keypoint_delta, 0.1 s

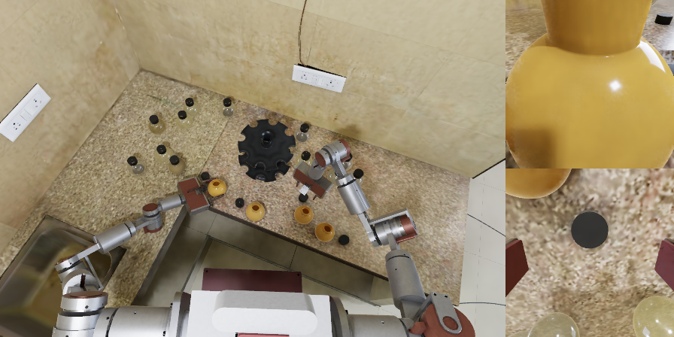R 258 1207 484, 0 100 0, -75 0 66, 83. L -133 1253 512, 84 31 44, 47 -1 -88, 79. Camera 1300, 2 90 44, 100 -2 0

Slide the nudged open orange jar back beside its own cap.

R500500500504500497497500503 L499501502498498504502498496
